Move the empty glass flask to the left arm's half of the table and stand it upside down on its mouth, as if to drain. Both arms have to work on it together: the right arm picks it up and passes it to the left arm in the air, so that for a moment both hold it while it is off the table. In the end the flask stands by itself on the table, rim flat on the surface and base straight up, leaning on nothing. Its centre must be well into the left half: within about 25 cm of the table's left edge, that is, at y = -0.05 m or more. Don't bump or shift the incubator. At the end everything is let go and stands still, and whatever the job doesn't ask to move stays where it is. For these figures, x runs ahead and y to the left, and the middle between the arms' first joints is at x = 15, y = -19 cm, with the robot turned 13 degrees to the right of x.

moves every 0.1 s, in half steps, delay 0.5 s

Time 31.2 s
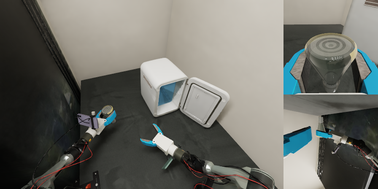C545 R506690349426513566435510425113 L435687390529516594595482474083

L469538516503492509500
L476538515503496505500
L478536511
L485524508
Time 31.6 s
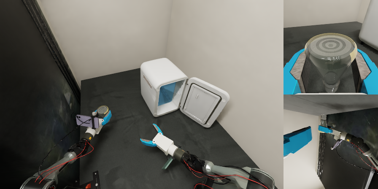C545 R506690349426513566435510425113 L424695394514518597599494487083

L493520505
L498518502
L500522502
L500526502
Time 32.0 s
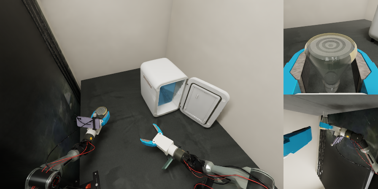C545 R506690349426513566435510425113 L420701396510518598600498491083

L498526502
L498524500
L498518500
L500512500
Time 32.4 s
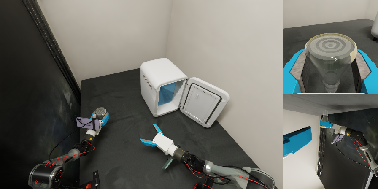C545 R506690349426513566435510425113 L419703397510517598600498490083

L500508500
L500508500
L500508500
L500510500
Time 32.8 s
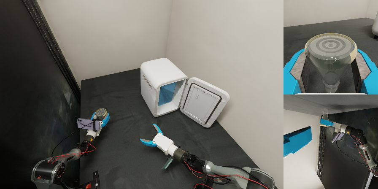C545 R506690349426513566435510425113 L419706397510517598600498490083

L500508500
L498504500
hold
hold
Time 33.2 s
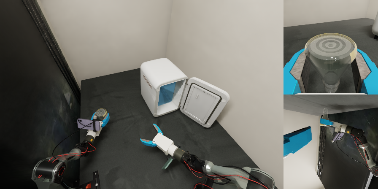C545 R506690349426513566435510425113 L419706397510517598600498490083

hold
hold
L500506500
L500510500
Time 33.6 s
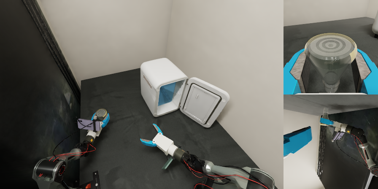C545 R506690349426513566435510425113 L419707397510517598600498490083

L500514500
L500514500
L500512500
L500510500
L500506500
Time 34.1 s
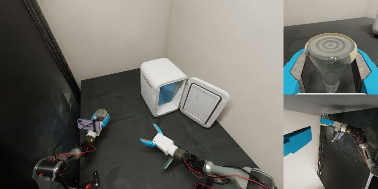C545 R506690349426513566435510425113 L419708397510517598600498490083

L500506498
L500506498498500502540
L500506498498500502540
L500508498498500502527
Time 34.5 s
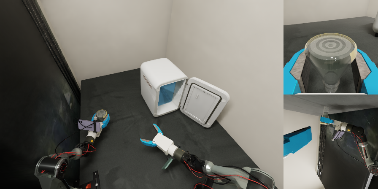C545 R506690349426513566435510425113 L419710397510517598600498490083

L500510498496500501508
L500510498
L500510498
L500510498
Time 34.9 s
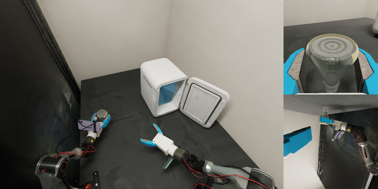C545 R506690349426513566435510425113 L419709397510515598600498490115

L498504475498500502507
L495498455498500500507
L493488440
L494484443
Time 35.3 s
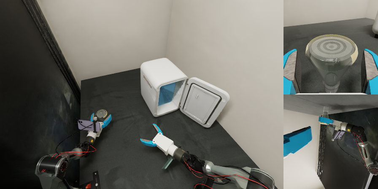C545 R506690349426513566435510425113 L419709397510516598600498490122

L496484449
L496488461
L496480459
L495470453
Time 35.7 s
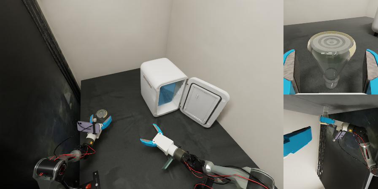C545 R506690349426513566435510425113 L418709391510517598600498490128

L497478465
L497494481
L499506492
L499508496
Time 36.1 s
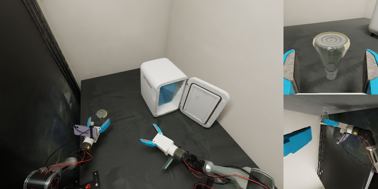C545 R506690349426513566435510425113 L417705384510516598600498490128

L499506496
L500504498
L500502498
hold
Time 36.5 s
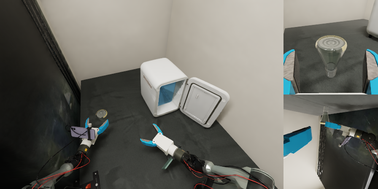C545 R506690349426513566435510425113 L417701380510516598600498490128

hold
hold
hold
hold
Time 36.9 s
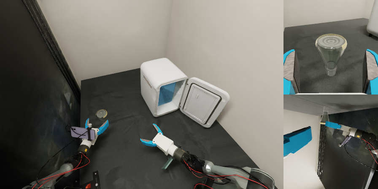C545 R506690349426513566435510425113 L417702380510517598600499490128

hold
hold
hold
hold
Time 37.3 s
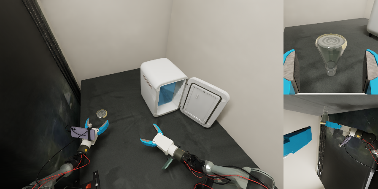C545 R506690349426513566435510425113 L417702380510517598600499490128

hold
hold
hold
hold
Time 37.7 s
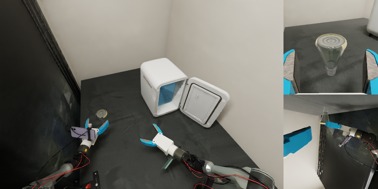C545 R506690349426513566435510425113 L417702380510517598600499490128

hold
hold
hold
hold
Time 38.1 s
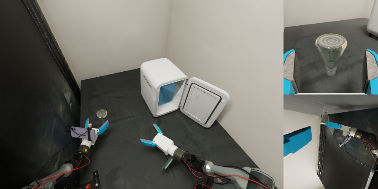C545 R506690349426513566435510425113 L417702380510517598600499490128

done
